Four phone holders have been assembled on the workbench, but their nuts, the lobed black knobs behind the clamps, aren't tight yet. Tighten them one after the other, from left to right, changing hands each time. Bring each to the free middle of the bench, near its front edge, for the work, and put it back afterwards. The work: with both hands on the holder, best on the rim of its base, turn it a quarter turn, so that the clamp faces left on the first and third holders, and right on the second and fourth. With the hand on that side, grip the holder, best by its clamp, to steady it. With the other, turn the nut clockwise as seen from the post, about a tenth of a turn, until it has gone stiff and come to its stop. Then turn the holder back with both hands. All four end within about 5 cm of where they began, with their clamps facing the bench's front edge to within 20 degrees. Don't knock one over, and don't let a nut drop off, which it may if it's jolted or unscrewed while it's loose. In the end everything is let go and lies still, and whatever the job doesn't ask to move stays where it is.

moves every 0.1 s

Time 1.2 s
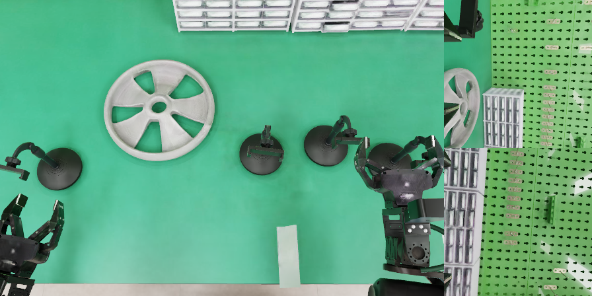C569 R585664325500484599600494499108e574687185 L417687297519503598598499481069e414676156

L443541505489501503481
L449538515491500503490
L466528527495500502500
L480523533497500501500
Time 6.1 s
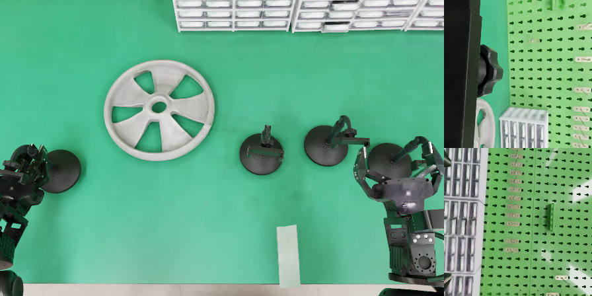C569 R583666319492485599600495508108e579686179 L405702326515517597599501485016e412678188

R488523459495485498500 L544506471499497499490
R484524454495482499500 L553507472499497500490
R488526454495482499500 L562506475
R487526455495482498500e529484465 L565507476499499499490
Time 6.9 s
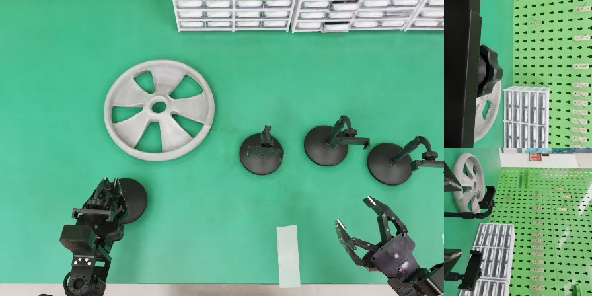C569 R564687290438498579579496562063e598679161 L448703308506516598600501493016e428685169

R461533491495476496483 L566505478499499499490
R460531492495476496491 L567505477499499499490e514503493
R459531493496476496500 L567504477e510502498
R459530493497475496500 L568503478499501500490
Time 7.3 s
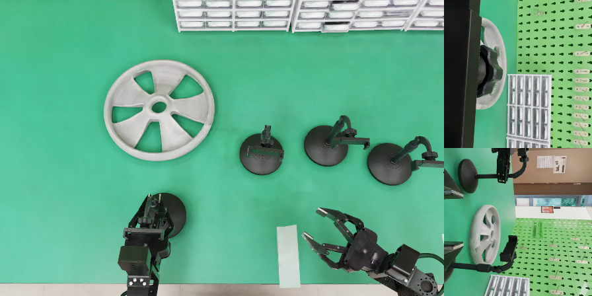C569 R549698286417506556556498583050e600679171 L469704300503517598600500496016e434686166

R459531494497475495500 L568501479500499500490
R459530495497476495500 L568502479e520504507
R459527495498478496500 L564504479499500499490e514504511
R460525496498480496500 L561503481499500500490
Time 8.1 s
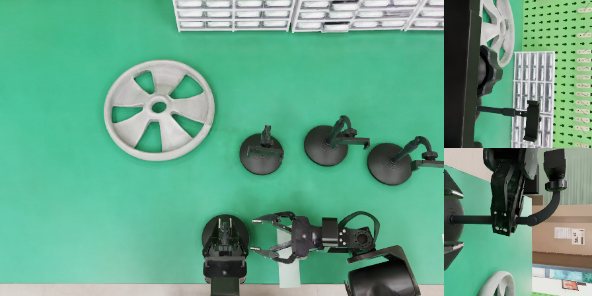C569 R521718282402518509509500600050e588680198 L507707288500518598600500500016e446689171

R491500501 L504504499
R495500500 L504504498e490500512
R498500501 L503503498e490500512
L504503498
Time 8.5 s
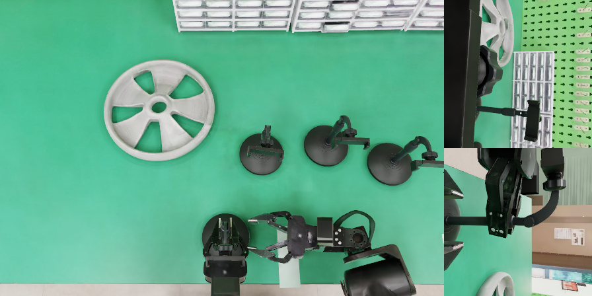C569 R518718282402518508508500600050e587680199 L507707288500517599600500500016e443689175

L504503497
L503503498
L502503498
L502503498
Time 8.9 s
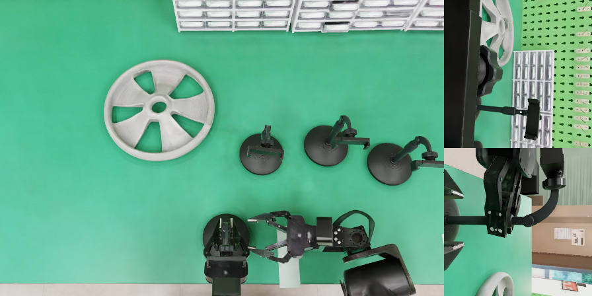C569 R518718282402518508508500600050e587680199 L507707288500517599600500500016e443689175

L502503498
L501503499
L500502499
L500502500
R495502500 L500502500
R490503500 L500502500
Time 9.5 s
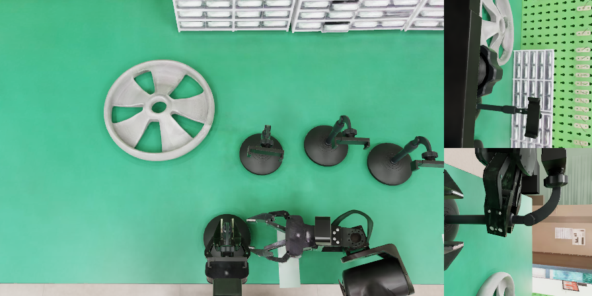C569 R518718283402518508509500600050e586680199 L508707288500517599600500500016e443689175

R479504500 L500502499
R472505501 L500502499e490499512
R471505501 L500502499e488499515
R475504502
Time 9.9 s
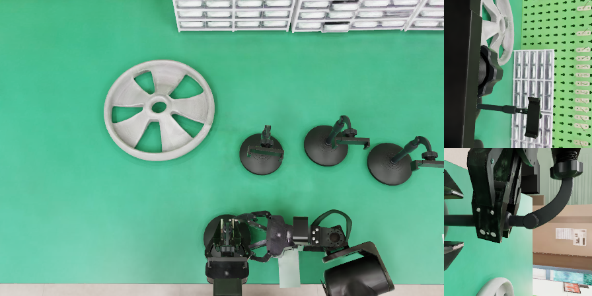C569 R507721283402518508509500600050e581681202 L508707288500517599600500500016e441689178

R483502501e498497508
R489500500e504496507 L499502500
R498502499500499499460 L499502500e494499509
R500501500500500500460 L499502500e494499509
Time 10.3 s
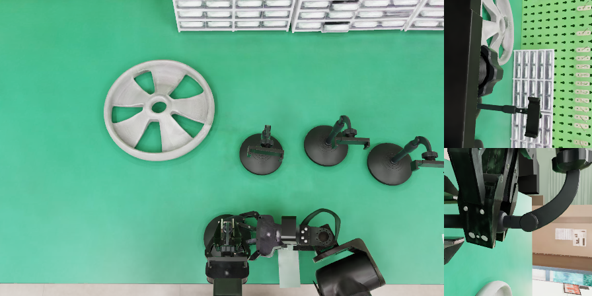C569 R503721283402518508508500600039e580680204 L508707288500517599600500500016e440689179

R502500501500500500468
R501499500500500500487 L499502499
R501499499500500500492 L498502499
R501499499500500500492 L499502499
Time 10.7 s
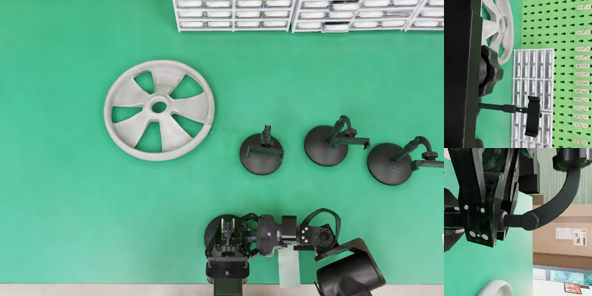C569 R503721284402518509509500600016e580680204 L508707288501517599600500499016e439689180

R501499500501500501492 L498502499
R500498500 L498500500
R500498500 L498499500
R500496501500506500490 L498497500500505500490
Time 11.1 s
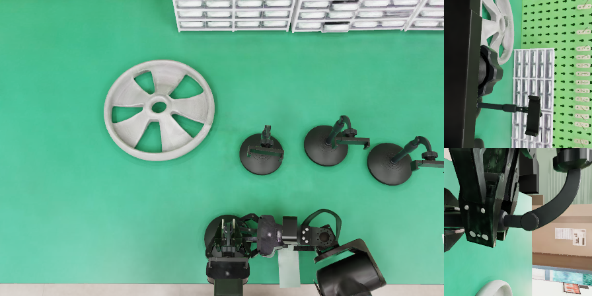C569 R503721283402518510510500599016e581681202 L508707288502517598600500497016e438688181

R500495502500512500490 L499495500500510500490e473494509
R501495503501521501490 L501495500500519500490e458488512
R502494504501527501490e516508457 L503495500501527500490
R502495502500531501490e510507453 L502495498501531500490
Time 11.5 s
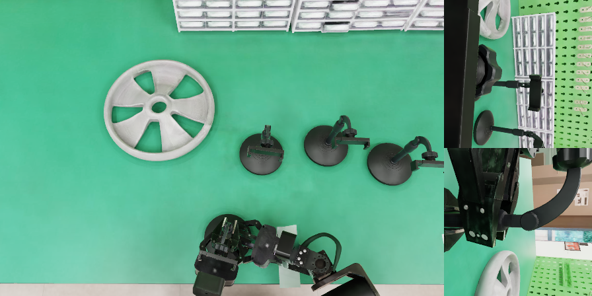C569 R503721285411519541541500591016e584684188 L510707287533518593594500466016e423683185

R502495501501532501490 L501495498501532500490
R502495501501533501490 L501496498501533500490
R502495502500534502490 L501496499501533500490
R502495502501534502490 L500495500501532500490
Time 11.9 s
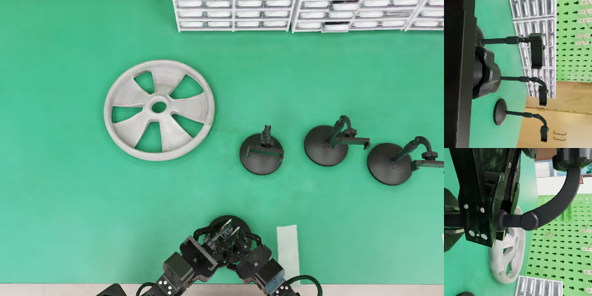C569 R505721287440519578579499561016e578687171 L511707285574518565566500425016e409674193

R502495501501534502490e473503478 L500495500501532500490
R502496501500534502490e472502488 L499496500501532500490
R501496501500532501490 L499496501501531500490
R501497501501530501490 L499498502501528500490
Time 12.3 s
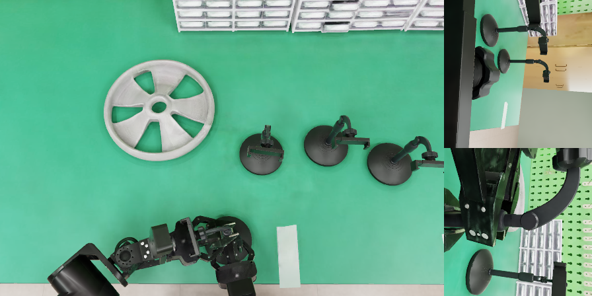C569 R507721287484518597599499517016e566688166 L512706283596518523523499403016e409670205

R501499501501527501490 L499499503501525500490
R500500501501519502490e492502524 L499501504501517500490
R498499504501511501490e501502526 L498501507501510500490
R497500503501504499490 L498501507501503500490
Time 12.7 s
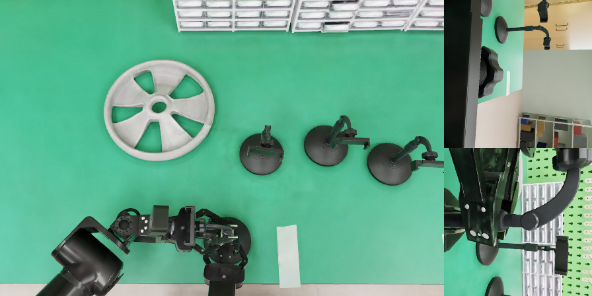C569 R508721287509518598600500491016e559688171 L512707282599517499499499400016e415670214

R497501501 L498502506
R497501499 L499502504
R497501499e507500507 L499502504
R497501499e507500507 L499501504
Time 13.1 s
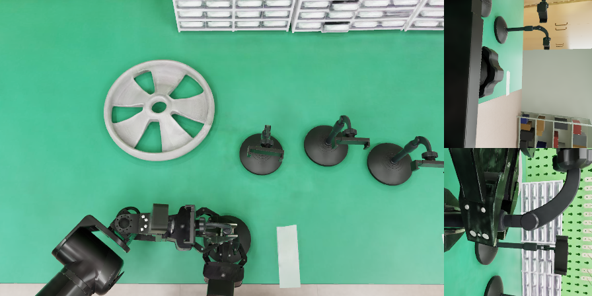C569 R508721288509518598600500490016e560688173 L512707282599517499499500400016e416670214

R497500499 L498501504
R497501498 L498502504
R497501498 L498501503
R497501498 L498501503
R497501498 L498501504
R497501498500499500517 L499501503500499501517
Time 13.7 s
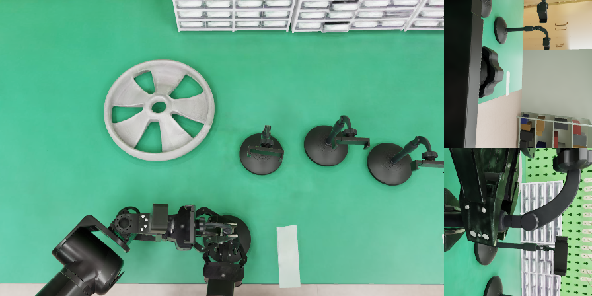C569 R508721288509518598600500491016e561688174 L512707282599517499499500400016e416670214

R497501498500499500517 L499501503500499501517
R499501498500500500514 L499499503501499500514
L500496504502499499505
L500497502
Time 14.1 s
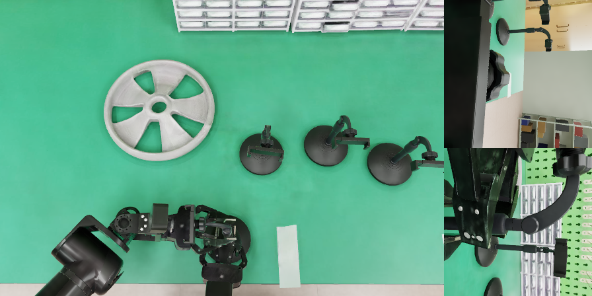C569 R507721287508517598600500492032e561688174 L512708283598517500500500400031e416670214

hold
hold
R500499496 L496497500
R499498491 L491497500
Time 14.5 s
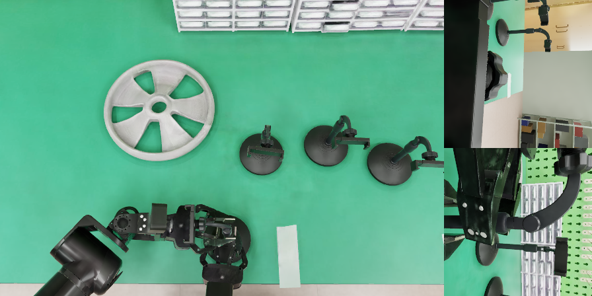C569 R508722287509518598600499491032e561688174 L511708283599517500500500400032e415670214

R499492483500496501512e524500498 L478495500500500500540
R500487477500492500512e538499496 L469492500500500500540
R502475481501481499508 L461488501500499500540
R503467485501473500500 L459484500500500499535
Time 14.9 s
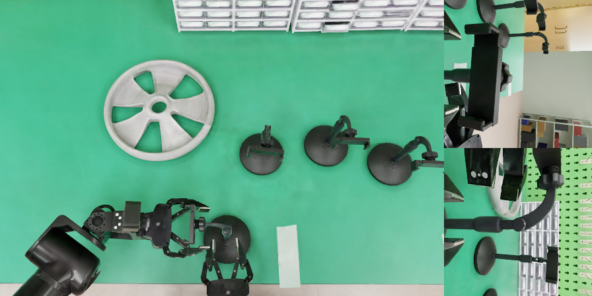C569 R507715279489518598599500511043e579686172 L498703283599517500500500400078e408666212

R510460493501467500500 L464476500501500498523
R511456499501463500500 L471470500502500497512
R516451507503463499500 L481468499503500496500
R515452509504463498500 L487470500503500496500
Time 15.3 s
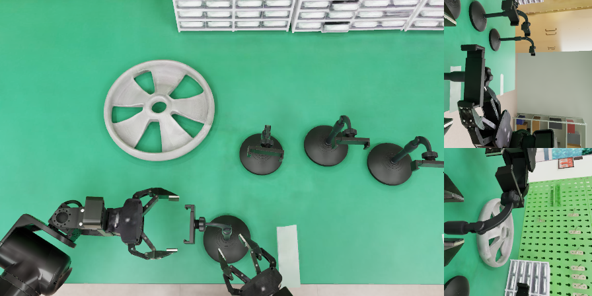C569 R509700276439519577579502561043e607674179 L487692284599513500500503400095e400661209

R512459511506464493500 L493480499502500497500
R510464513509466490500 L496488500
R505472513513468486500 L498496499
R503478513517469485500 L499498500
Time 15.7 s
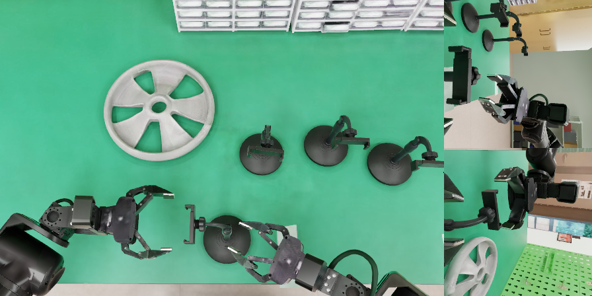C569 R511689278414523545543487589043e619662191 L486688283599511500500504400095e398659208

R497484511518472487500
R493488512517475489500
R485493509512482493500
R482496510508489496500
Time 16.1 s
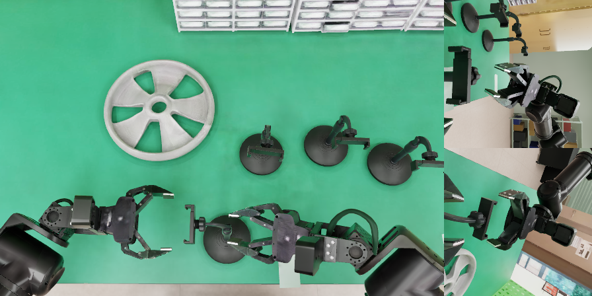C569 R508685281406531516503461592043e614660205 L486688283599511500500504400095e398659208

R483501504504494498500e483509512
R486501504e487508506
R493500502
R498500501
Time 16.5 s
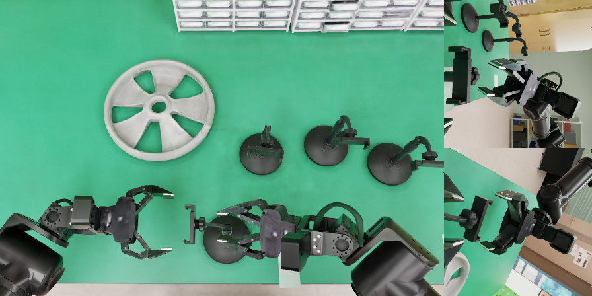C569 R503686282406532514500459591043e610662208 L486688283599511500500504400095e398659208

hold
hold
R496501501 L504501500
R493502501 L508501499
R488505501 L515502498500501499500
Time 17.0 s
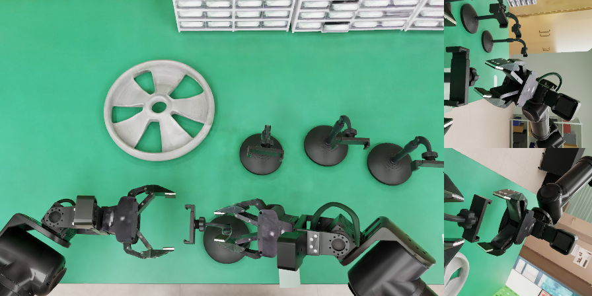C569 R502686282406532514500459591043e609663208 L488688284599510501500504400095e399660208

R484507502 L520503497
R484506501 L517503497
R487504501 L511501498
R492502501 L505500499500501500465
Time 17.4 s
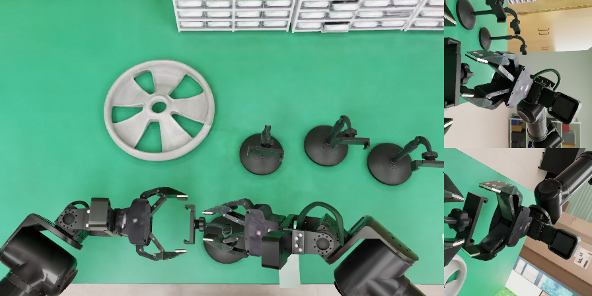C569 R496689283406532514500459591043e605665210 L493688283600510500500504400092e401661209

R495501501 L502500499500501500465
R497500501500501501472 L501500500500501500471
R499500501500501500472 L501500500500500500487
R499501499499500500480 L501500500500500500487
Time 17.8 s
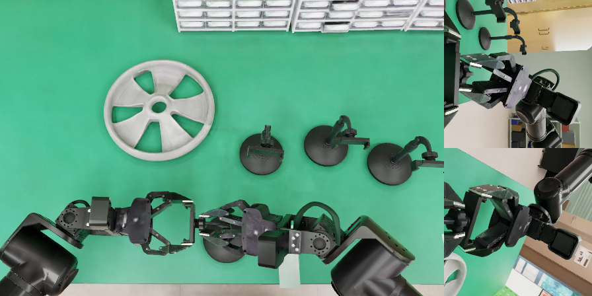C569 R496689283406531515501459591027e604665210 L493688283600510500500503400073e401661209

R500500499500500500488 L502500499500501500487
R500500499500499500488 L501500499
R500500500500499500488 L501500499
L501500499
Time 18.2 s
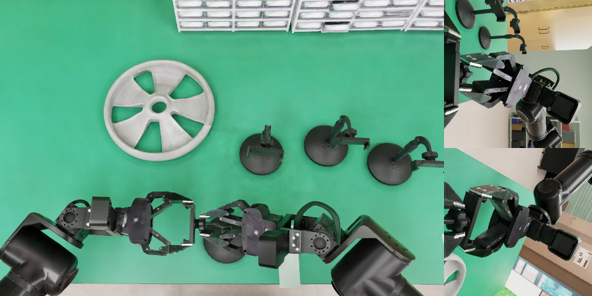C569 R496689283406531514500459591027e604665211 L493688283600510500499503400073e401661209

hold
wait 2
R499500500496500500490
R499500500492500500490
R499500500485500500490
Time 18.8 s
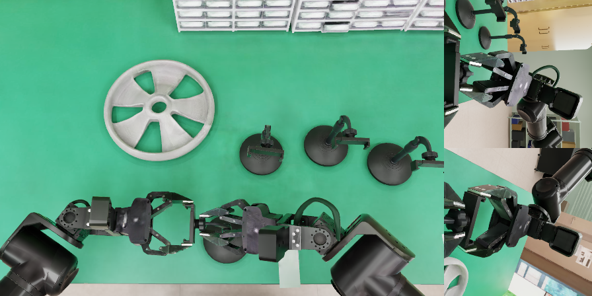C569 R496689283406532511500468595027e604665212 L493688283600510500499503400073e401661209

R500500500478500500490
R500500500475500500490
R499499501474500499490
R499499501474500499490
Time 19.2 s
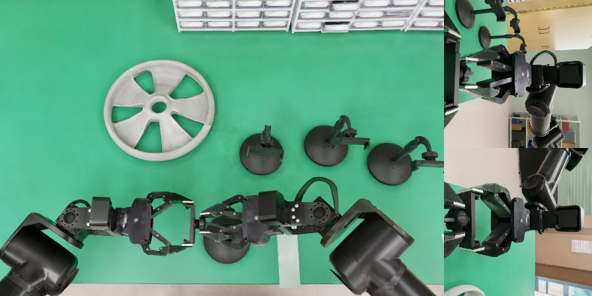C569 R496689283406534499501505600027e601664216 L493688283600510499499503400073e401661209

R499499501476500500490
R499499502480500500490
R499499502484500500490
R499500502487500500490
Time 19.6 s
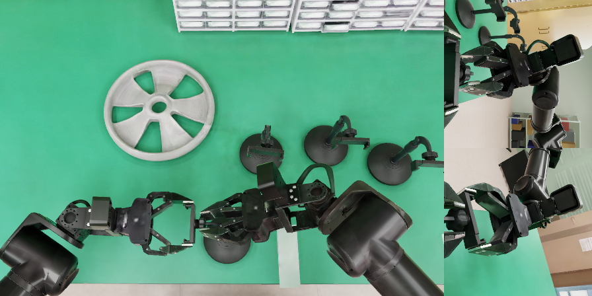C569 R496689283406532489500532595027e598662220 L493688283600510500499503400073e401661209

R499499502489500500490
R499499502492500500490
R499499502495500500490
R499499502
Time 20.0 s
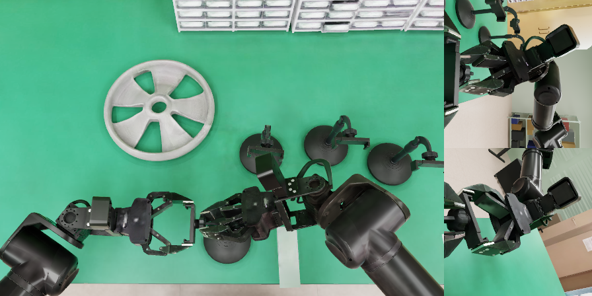C569 R496689283406531485500542591027e596661222 L493688283600510500499503400073e401661209

R499499502
R500499502
R500499502
R499499502
R499499502
R500499502
R500499502
R499499502500500500514 L501500499500500501514
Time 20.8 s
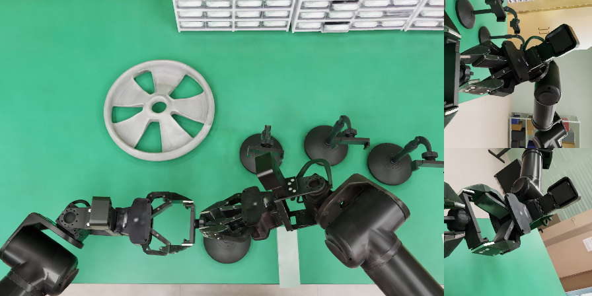C569 R496689283406531485500543590028e596661222 L493688283600510500499503400073e401661209

R499499502500500500513 L501500499500500501514
R500498502500500500510 L500500500500500500512
L497501502
L498500502
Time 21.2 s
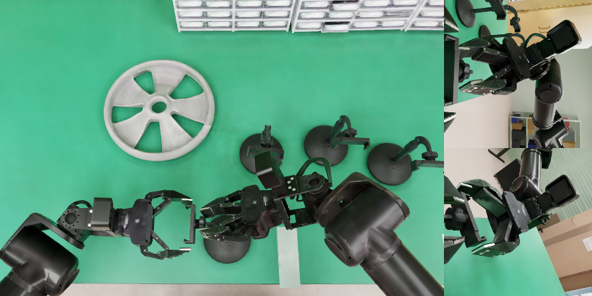C569 R495689283406531485500542591038e596661223 L494688282599510499499503400086e401661209

hold
hold
R504499500502500500500 L496500501
R508498500503500500500 L492500501
R518494500510500501512 L488504500500500501509
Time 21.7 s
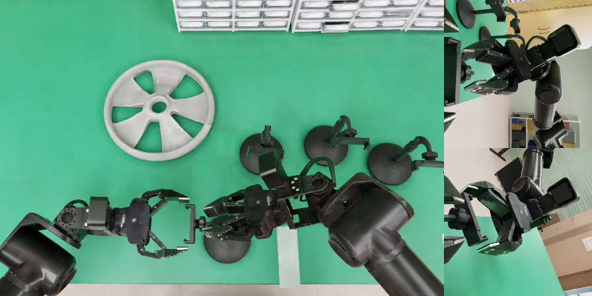C569 R498688284406532487500538592040e599661221 L492688283599510499499503400087e401661209

R525491501516500501512 L486509500500500502509
R531492499521504501508 L492520500499500503462
R531492496524507501500 L497530499498500504460
R524501491519516502500 L510533497497500503464
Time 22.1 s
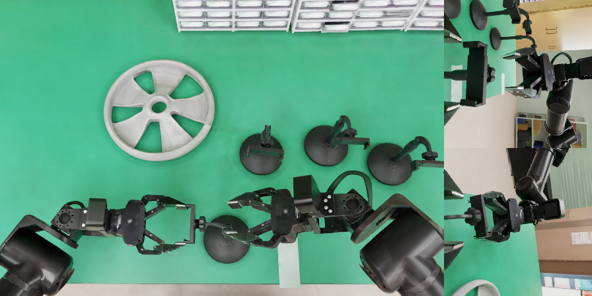C569 R509684285405532506509508599050e610661210 L489696283599515500499502400060e402662209

R516506489514523504500 L519532498497500503483
R508516483508529506500 L523523498498500502495
R503519482504534508500 L521514499
R498527479501536507500 L515506500
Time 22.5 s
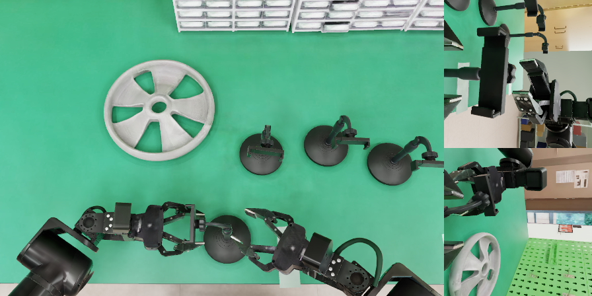C569 R513689283418521553554497584050e614666189 L497704282599517500500500400050e407666211

R496531480501536506500e475532443 L510504500
R490535480500536505500e458538447 L504502500
R488540482498537504500 L502502499
R485543484498537503500
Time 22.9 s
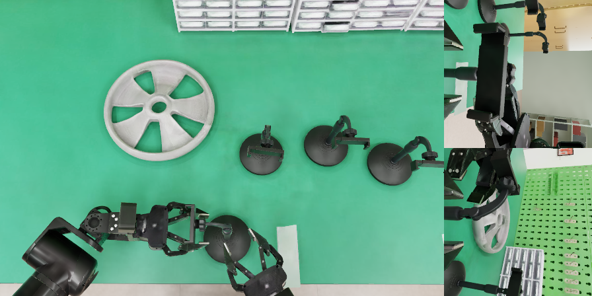C569 R512702279458516589590498543050e597679171 L498705283599517500500500400050e408667211

R484545486498537502500
R483540488498533502500
R483535491498528502500
R488524495498519501500
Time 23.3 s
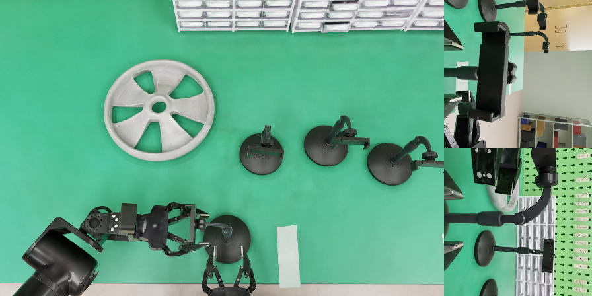C569 R508717275502517599600499498050e570687165 L499705282599517499500500400050e408667211

R491516497498512501500e478503515
R497506499500506501500e496502515
R496499502
hold
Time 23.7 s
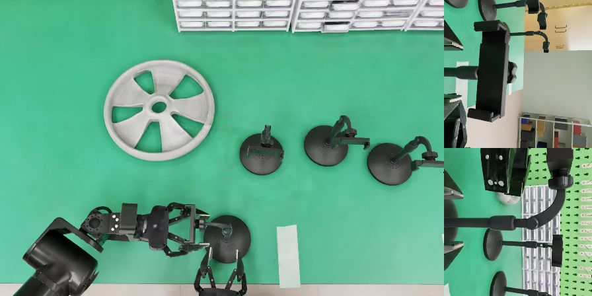C569 R506720275509518598600500491050e565688168 L499705282599517499499500400050e408667211

hold
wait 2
R501500505 L504500501
R501501509 L509501501
R503501518e505501522 L518502500
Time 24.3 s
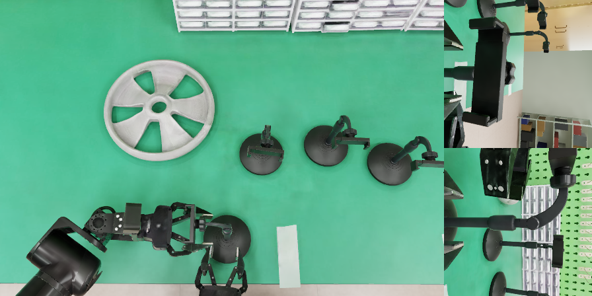C569 R507720277509518598600500490050e566688170 L501705283599517500500500400050e410668212

R504501526e505500529 L525504500
R503499527 L526503500
R501501522 L523503500
R501501514 L514502501
